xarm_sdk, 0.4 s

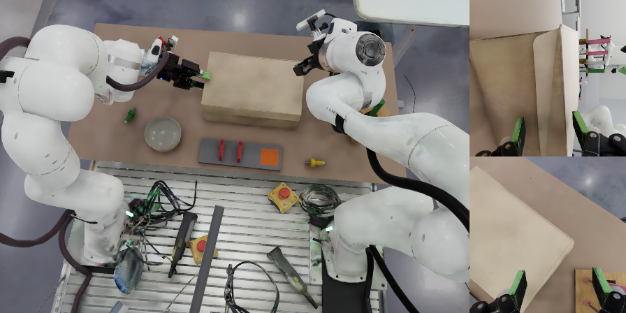R 451 -211 254, 52 22 -82, 61 -77 18, 82. L 448 115 99, -3 -94 -34, -1 -34 94, 60. Camera -248 -25 1162, 37 1 -93, 8 -100 1
right.set_servo_cartesian([451.2, -210.8, 254.0, 167.7, -32.8, 45.1])
right.set_gripper_position(850)
left.set_servo_cartesian([447.8, 115.0, 99.0, 110.0, 0.0, -2.0])
left.set_gripper_position(620)

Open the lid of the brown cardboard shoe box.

left.set_servo_cartesian([447.9, 105.9, 99.6, 110.0, 0.0, -1.9])
left.set_gripper_position(616)
